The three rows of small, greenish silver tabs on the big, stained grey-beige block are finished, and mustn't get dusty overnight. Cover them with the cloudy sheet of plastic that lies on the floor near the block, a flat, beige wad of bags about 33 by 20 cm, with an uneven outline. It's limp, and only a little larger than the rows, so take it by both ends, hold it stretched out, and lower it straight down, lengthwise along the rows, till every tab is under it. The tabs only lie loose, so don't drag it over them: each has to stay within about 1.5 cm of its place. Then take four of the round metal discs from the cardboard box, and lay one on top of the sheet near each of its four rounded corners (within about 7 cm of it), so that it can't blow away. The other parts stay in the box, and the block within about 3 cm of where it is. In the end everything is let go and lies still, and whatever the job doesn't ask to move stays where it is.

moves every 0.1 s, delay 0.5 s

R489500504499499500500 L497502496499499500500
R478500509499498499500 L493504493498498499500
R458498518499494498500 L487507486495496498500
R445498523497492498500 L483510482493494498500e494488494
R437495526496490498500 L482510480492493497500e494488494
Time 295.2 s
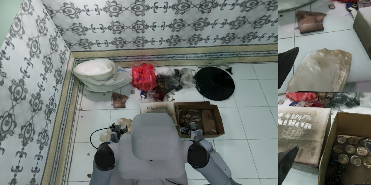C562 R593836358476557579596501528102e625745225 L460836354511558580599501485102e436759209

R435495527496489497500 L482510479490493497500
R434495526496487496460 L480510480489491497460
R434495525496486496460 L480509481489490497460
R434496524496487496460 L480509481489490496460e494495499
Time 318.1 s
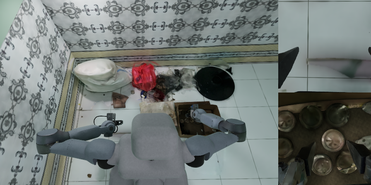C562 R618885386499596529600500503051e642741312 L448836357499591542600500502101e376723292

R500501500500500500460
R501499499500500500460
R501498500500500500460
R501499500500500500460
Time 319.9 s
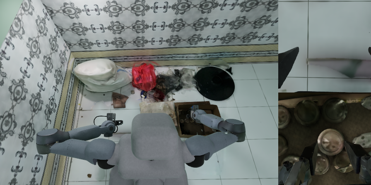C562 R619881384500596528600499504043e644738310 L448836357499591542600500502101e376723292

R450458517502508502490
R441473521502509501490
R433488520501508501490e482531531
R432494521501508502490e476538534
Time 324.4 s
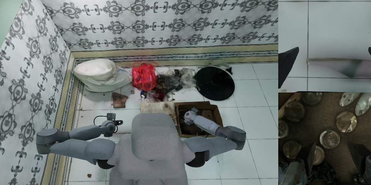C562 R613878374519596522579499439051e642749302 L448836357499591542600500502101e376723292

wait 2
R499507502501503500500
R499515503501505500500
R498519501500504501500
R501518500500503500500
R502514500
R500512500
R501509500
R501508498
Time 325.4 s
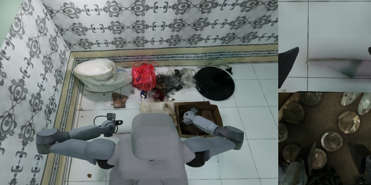C562 R612883375519596523576500435051e640752303 L448836357499591542600500502101e376723292

R500505498499500500460
R500502499499500500460
R500500500500500500460
R500501499500500500460
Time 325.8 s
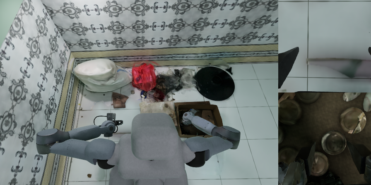C562 R613888376520595523575500434051e638755304 L448836357499591542600500502101e376723292

R499501499500500500460
R499500500
R500491500
R500481499
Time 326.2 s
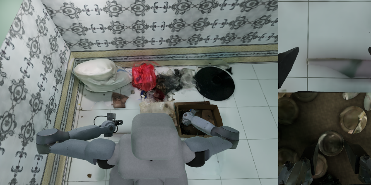C562 R613889376520596522575500434041e638755304 L448836357499591542600500502101e376723292

R500462501
R499447504
R496438507
R494435506501498501490
R482438509501495501490e511479489
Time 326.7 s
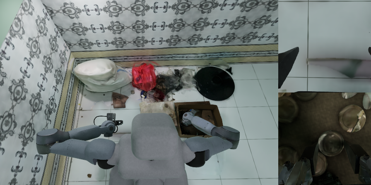C562 R613886374520596521575499434041e640753303 L448836357499591542600500502101e376723292

R471441512501494501490e505489494
R452460515502493502490
R444475518502493501490
R436488520501492501490
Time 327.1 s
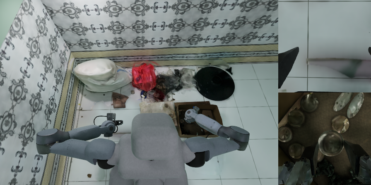C562 R614864374520596521575498434041e645744301 L448836357499591542600500502101e376723292

R436494520501491501490
R437498519500491500490
R440499519500492500490
R440498520501492500490
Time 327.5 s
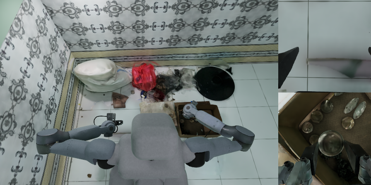C562 R598847379518596523580499440041e644743303 L448836357499591542600500502101e376723292

R442498519501492500490
R440498519500492500490
R442498520500492499490
R442498520501493500490
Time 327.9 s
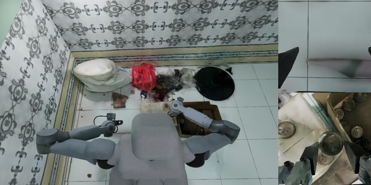C562 R571846386514596525587500451041e633755315 L448836357499591542600500502101e376723292

R442499520501494500490
R442499519500495499490
R442499520500496499490e450497533
R450505519e454494528
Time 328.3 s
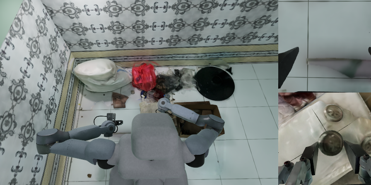C562 R546846393511596526592500461041e616763328 L448836357499591542600500502101e376723292

R458511518
R473519511
R485522507
R497521505e490496506
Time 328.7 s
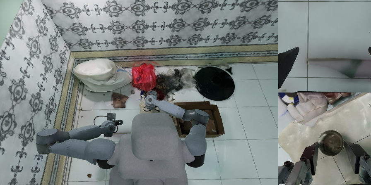C562 R521846399508596526595500469041e597767339 L448836357499591542600500502101e376723292

R499518501e495494507
R502510503
R501507502
R500504501501500500514
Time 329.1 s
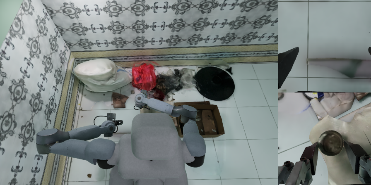C562 R507852404509596527595500469041e583767345 L448836357499591542600500502101e376723292

R500501501501500500510e500492506
R500500500500500500507e500492507
R501498502
R501499502
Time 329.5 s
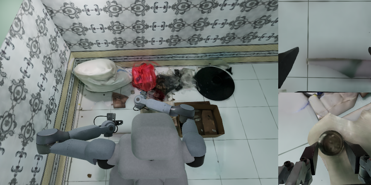C562 R507858404509596527595500469041e580765347 L448836357499591542600500502101e376723292

R502499501
hold
hold
hold
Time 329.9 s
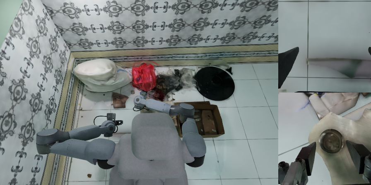C562 R506859404509596527595500469050e580764347 L448836357499591542600500502101e376723292

hold
hold
hold
R501489500
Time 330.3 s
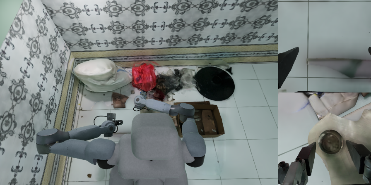C562 R507859404509596527595500469050e581764348 L448836357499591542600500502101e376723292

R503478499
R517469497
R531466493
R547478490500503500505e550481495
R552490486501504501505e552482489
R558497485501504500500
